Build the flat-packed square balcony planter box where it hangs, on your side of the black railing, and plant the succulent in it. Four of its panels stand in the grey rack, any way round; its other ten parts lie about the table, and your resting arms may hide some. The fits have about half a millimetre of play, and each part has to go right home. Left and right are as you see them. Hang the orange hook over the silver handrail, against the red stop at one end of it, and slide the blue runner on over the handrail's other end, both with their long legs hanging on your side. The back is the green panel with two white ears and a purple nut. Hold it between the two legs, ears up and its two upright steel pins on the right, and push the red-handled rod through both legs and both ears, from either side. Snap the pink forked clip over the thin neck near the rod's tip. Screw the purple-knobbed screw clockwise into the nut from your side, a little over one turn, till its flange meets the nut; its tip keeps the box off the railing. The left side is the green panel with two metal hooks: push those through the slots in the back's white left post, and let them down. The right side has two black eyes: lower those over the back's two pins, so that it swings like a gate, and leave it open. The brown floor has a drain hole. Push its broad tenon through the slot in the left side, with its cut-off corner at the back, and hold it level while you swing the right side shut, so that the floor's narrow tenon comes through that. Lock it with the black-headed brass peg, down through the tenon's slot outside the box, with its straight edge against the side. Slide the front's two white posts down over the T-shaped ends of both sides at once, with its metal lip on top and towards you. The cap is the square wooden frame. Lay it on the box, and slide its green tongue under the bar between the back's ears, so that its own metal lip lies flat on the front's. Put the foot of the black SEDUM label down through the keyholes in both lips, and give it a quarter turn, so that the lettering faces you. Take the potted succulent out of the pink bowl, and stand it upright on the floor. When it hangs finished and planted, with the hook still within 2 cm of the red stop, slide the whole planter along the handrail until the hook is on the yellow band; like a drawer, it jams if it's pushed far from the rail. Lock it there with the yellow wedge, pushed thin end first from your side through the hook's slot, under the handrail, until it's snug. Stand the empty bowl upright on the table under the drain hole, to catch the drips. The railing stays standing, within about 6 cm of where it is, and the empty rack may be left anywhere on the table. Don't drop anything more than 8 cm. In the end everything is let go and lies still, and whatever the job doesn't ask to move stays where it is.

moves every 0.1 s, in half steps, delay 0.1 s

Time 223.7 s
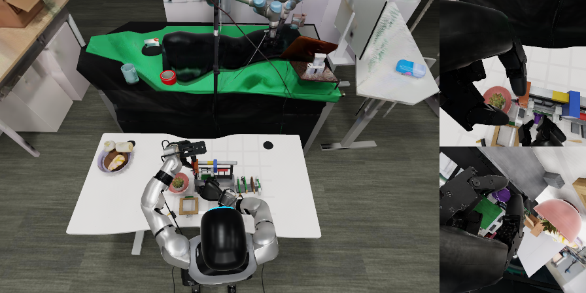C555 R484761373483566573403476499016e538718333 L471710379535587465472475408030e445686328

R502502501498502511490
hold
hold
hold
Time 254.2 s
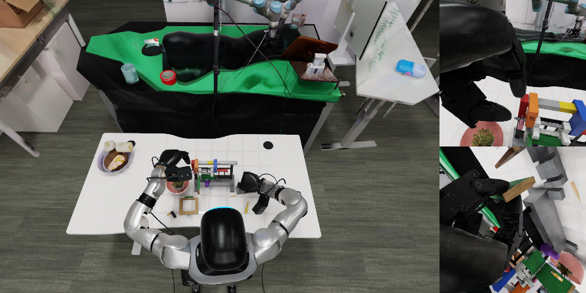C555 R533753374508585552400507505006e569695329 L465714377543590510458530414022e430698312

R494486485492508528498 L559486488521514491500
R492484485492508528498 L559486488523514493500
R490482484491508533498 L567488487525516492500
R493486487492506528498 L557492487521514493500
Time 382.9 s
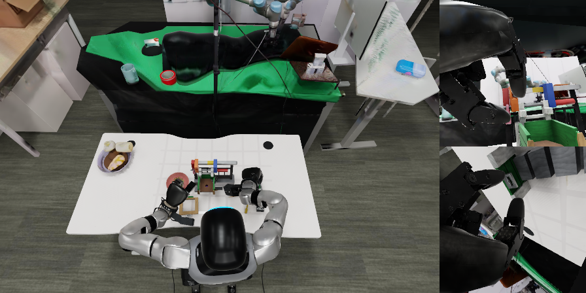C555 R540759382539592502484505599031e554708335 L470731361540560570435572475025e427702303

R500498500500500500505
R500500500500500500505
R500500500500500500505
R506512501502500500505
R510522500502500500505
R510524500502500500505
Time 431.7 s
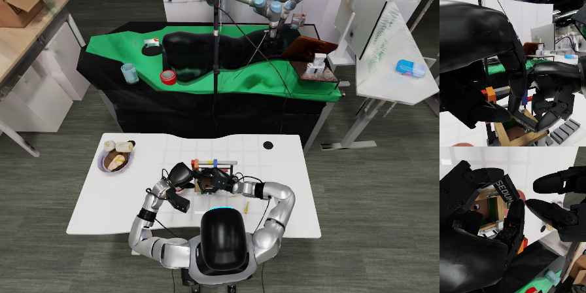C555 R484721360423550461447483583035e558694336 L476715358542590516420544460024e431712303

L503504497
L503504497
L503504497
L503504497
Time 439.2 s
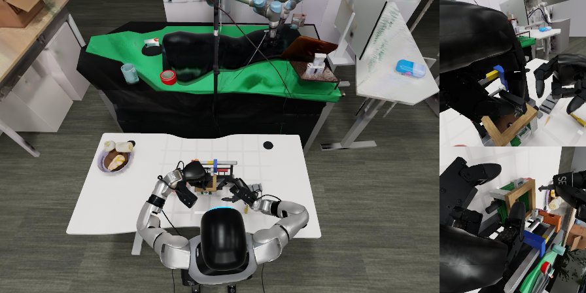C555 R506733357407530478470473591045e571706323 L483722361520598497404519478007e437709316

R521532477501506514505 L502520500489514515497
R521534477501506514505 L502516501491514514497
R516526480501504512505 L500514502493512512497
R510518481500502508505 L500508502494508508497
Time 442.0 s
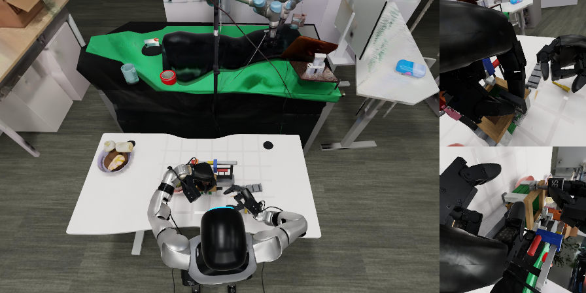C555 R511740353403520485479469593045e571714318 L485732362499598482400499497007e446705325

L498508499
L498510499
L498510499
L498510499
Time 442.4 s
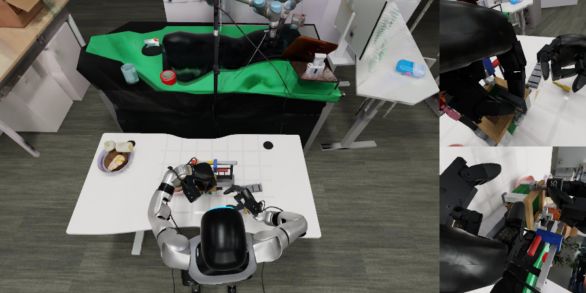C555 R511740353403520485479469593045e571714318 L485732362499598482400499498007e446705325

L498510499
L496512499
L496512499
L496510499
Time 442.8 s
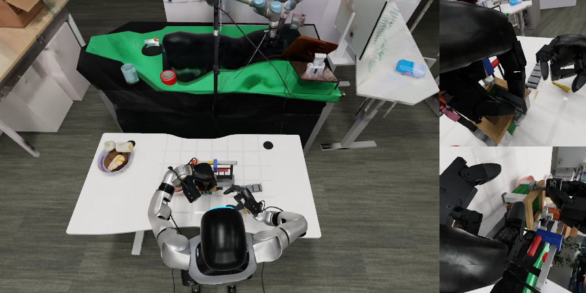C555 R511740353403520485479469593045e571714318 L486732362499599483400499499007e446705325

L495510497
L495510497
L496510499
L496506499
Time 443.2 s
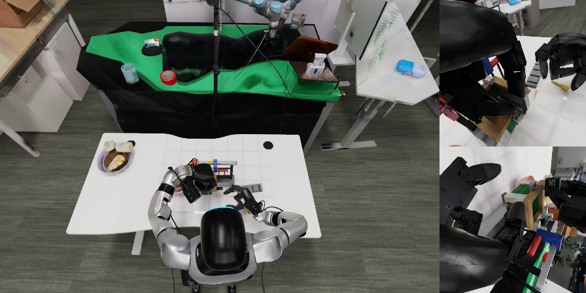C555 R511740353403520485479469593045e571714318 L485733361499598482400499499007e446706325

hold
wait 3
L500506500
L502510500
L500514502501500498497
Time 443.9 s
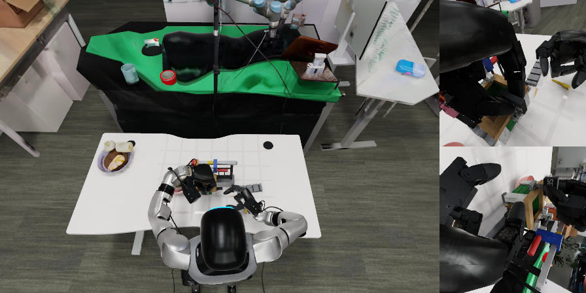C555 R511740353403520485479469593045e571714318 L485734361499598482400498498007e446706325

L502516501
L500512500
L500508498
L500502500
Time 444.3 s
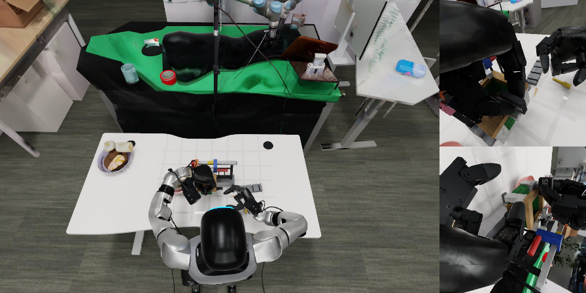C555 R511740353403520485479469593045e571714318 L485736361500598482400499497007e446707325

L500498502
hold
hold
hold
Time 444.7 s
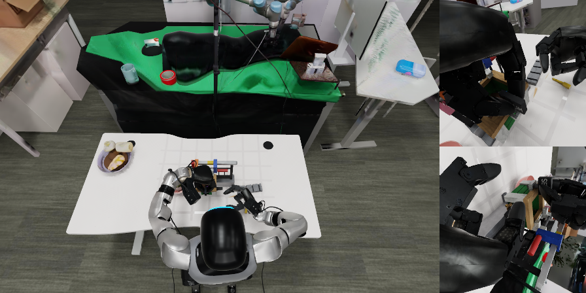C555 R511740353403520485479469593045e571714318 L485737361500598482400499497007e446707325

hold
hold
L500498500500484500497
L500500500500470500497
L501498498500460498497
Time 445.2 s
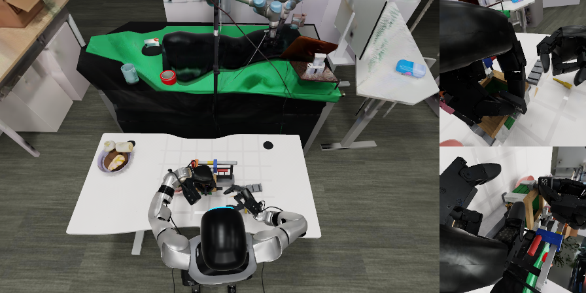C555 R511740353403520485479469593045e571714318 L485737361500598482400499493007e445708324

L500498500500458498497
L500498500502458500497
L500498500502456500497
L500498500502456500497
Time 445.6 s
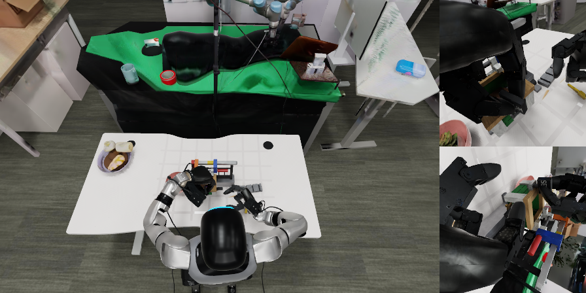C555 R511740353403520485479469593045e571714318 L485737361506598483406500465007e441713317

L499498502502456500497
L497498503502456500497
L496500501502456500497
L498500500502456500497
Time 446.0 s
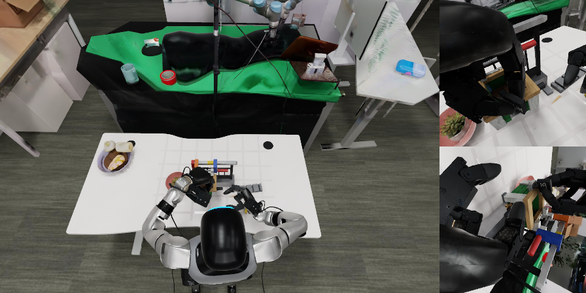C555 R511740353403520485479469593045e571714318 L484737360511598484417500445007e440716314

L498498500502456501497
L496498501502456501497
L496500499502456501497
L496502499502456500497
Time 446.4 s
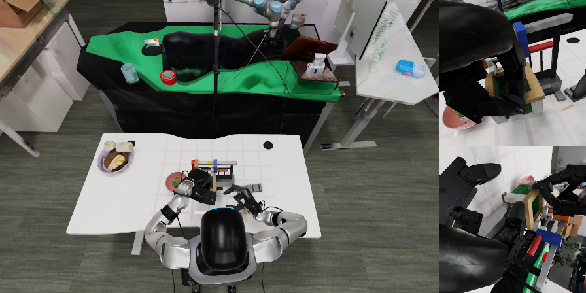C555 R511740353403520485479469593045e571714318 L484736360515598487434500425007e442719312

L498502499502456500497
L498500499504456501497
L496500499504456501497
L496500499504456501497e532518505
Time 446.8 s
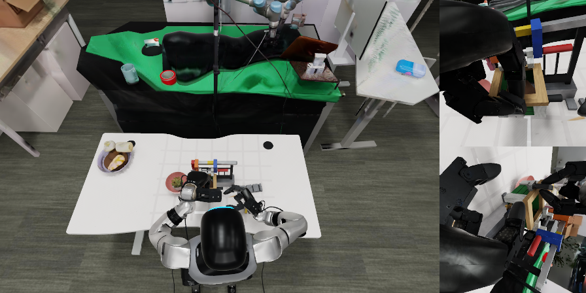C555 R511740353403520485479469593045e571714318 L484737360518598491455500411007e446722312

L496500499502456501497e534516506
L494500501504454501497
L494502499503454503497
L498500500505454503497
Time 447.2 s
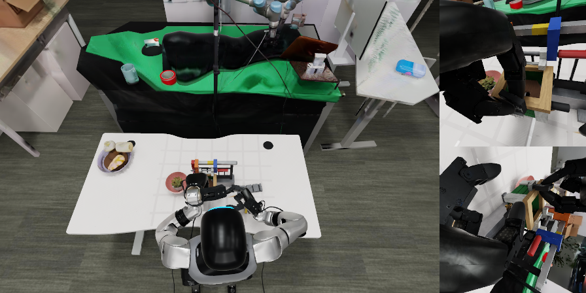C555 R511740353403520485479469593045e571714318 L485737359520598495480499402007e452724314

L498500500504456501497
L498500500506470501497
L496500499505486503497e517512492
L498500499505496505497e508510490
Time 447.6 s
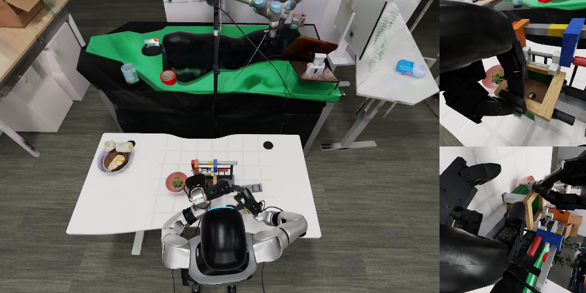C555 R511740353403520485479469593045e571714318 L485737359521598499501499400007e457725316

L496500499
hold
L498500499502500501521
L500500498502500501521
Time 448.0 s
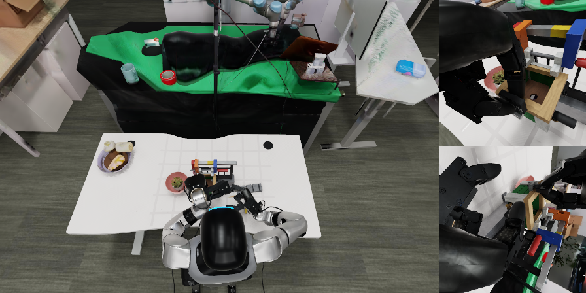C555 R511740353403520485479469593045e571714318 L484736359520598500503500400007e457726315

L502500500502502501514
L502500500502502501511
L502500500500502500508
L501502498498500499506
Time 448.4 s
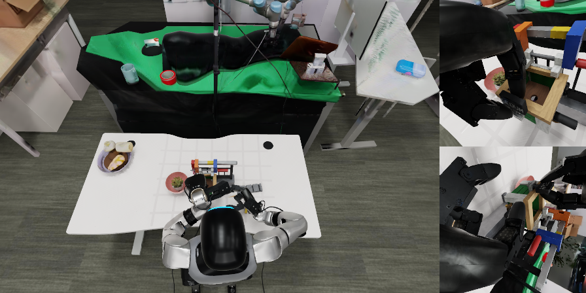C555 R511740353403520485479469593045e571714318 L484736359519598502503501400017e457726315

L501502498498500499505
L500500500500500500505
L500500500500500500505
L498486500498500499505
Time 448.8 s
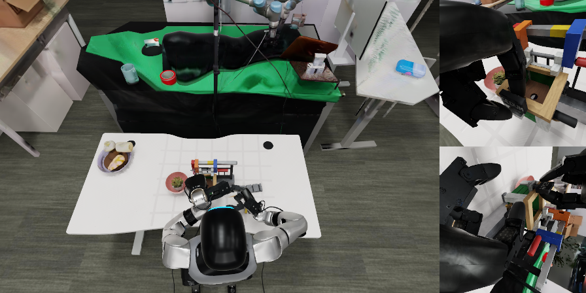C555 R511740353403520485479469593045e571714318 L484737359520598501502501400018e457726315

L498474500497500497505
L492454500
L484442502e508496508
L486458501e511502502
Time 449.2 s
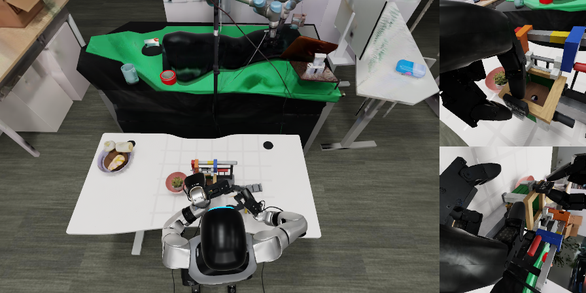C555 R511740353403520485479469593045e571714318 L484732358521598499502498400019e457725316

L490478502
L494494501
L496498501
L499496502
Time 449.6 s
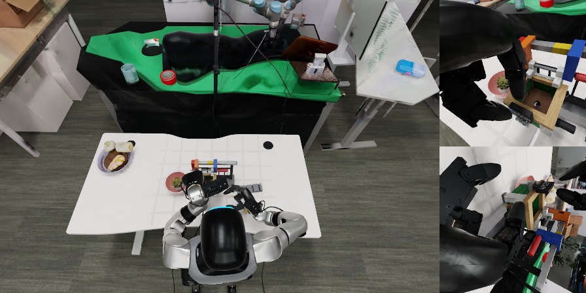C555 R511740353403520485479469593045e571714318 L483728358522598499502498400019e458725317

L500496502
hold
hold
hold
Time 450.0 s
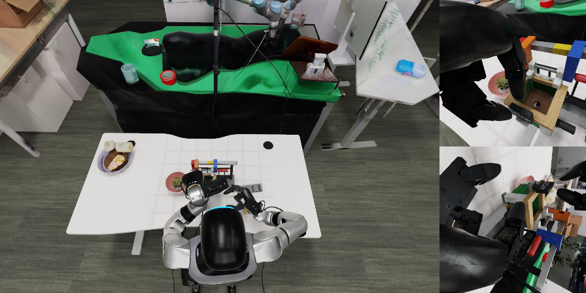C555 R511740353403520485479469593045e571714318 L483728358522598499502499400019e457724317

L473494490505510511540
L450490479508522519540
L441492475509532522540
L451498474507538521534e431494450
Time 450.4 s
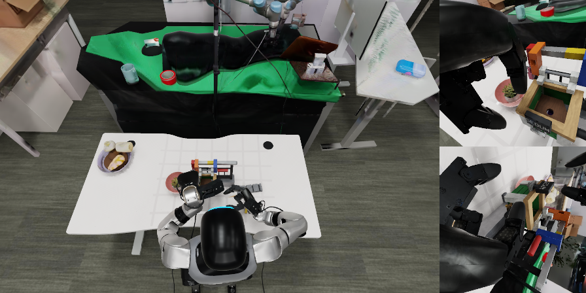C555 R511740353403520485479469593045e571714318 L476727357512599503497504400043e451723314

L453504484507538523526e438492445
L453506492509538522518
L456510504511536522512
L461518509511536520509
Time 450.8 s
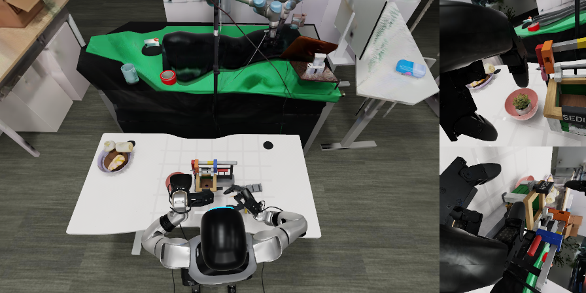C555 R512740353403520485479469593045e571714318 L464728355494599509472507404066e438720304

L463526519511536520507
L463532525511536522506
L465540535511534522505
L466546541511532522505
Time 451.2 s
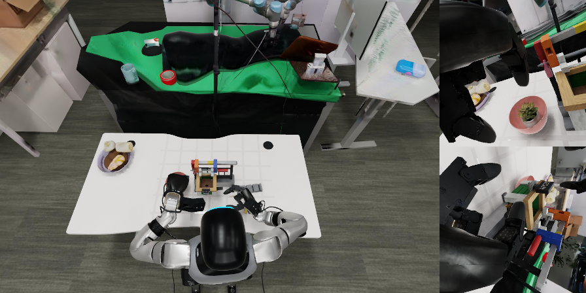C555 R512740353403520485479469593045e571714318 L458732359483597518454509412068e432717298

L468554547509530521505
L470560548507530521500
L479544536505522513500
L481544535505518513500
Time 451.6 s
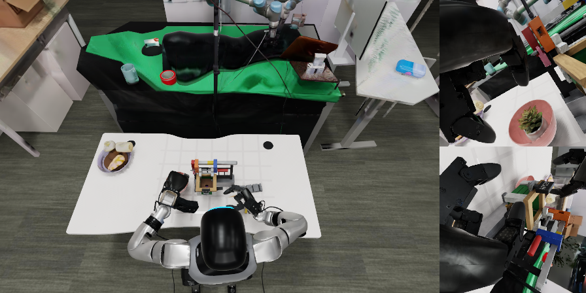C555 R512740353403520485479469593045e571714318 L453741367474592529437506423068e431715299

L486542538507516511500
L485542540505516511500
L485532526502510508500
L487526522501508504500
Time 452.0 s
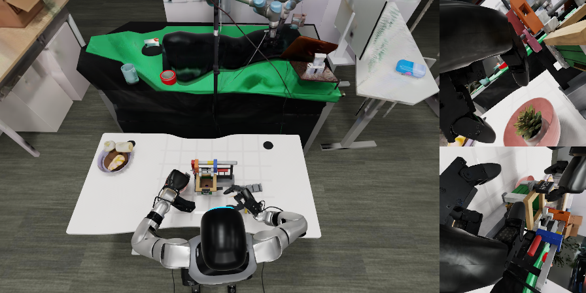C555 R512740353403520485479469593045e571714318 L451748374469588536428503431068e433716303

L490520521502506501500
L492516520502504501500
L493514516502502501500
L493510514
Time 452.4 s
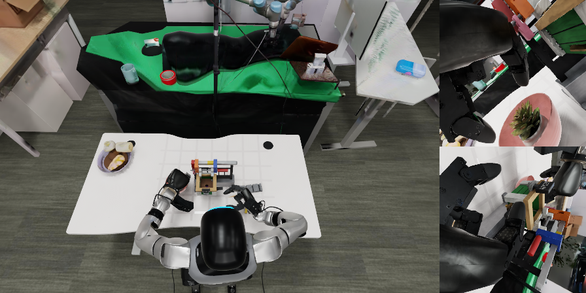C555 R512740353403520485479469593045e571714318 L451752377467586539424501435068e435716306

L493508514501502498500
L495508513501502498500
L495508513502502500500
L494506512
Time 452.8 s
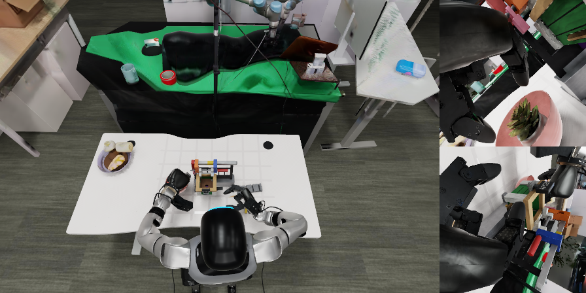C555 R512740353403520485479469593045e571714318 L450755379466585540422499437068e437716309

L496500507
L497496503501498494500
L499494502501498494500
L499494502501498494500
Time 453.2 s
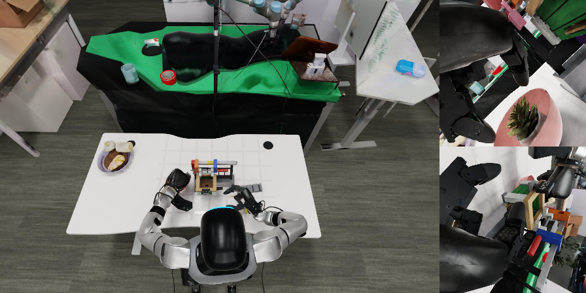C555 R512740353403520485479469593045e571714318 L450756380466585541422498438068e438716310

L497494503501496494500
L499494502503496493500
L497494503
L499496502
